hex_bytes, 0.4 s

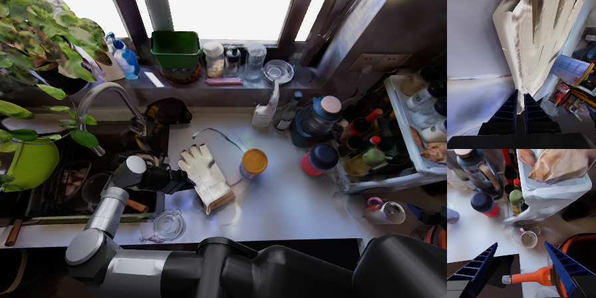R 626 618 75, 4 83 56, 100 1 -7, 103. L -85 874 185, 68 73 7, 65 -64 41, 15. Camera 909, 4 93 37, 100 -4 0

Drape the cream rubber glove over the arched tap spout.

80080080080080080000073CABC4BB800800800FFF
